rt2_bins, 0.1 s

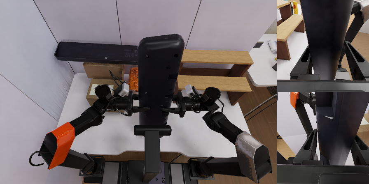R 199 -57 339, -1 100 2, 98 1 -18, 53. L 199 11 341, 0 -100 1, -98 0 19, 53. Camera -111 40 901, 55 2 -84, 2 -100 -1

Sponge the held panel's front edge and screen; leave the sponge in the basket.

0 128 128 128 128 128 128 219 128 128 128 128 128 128 223
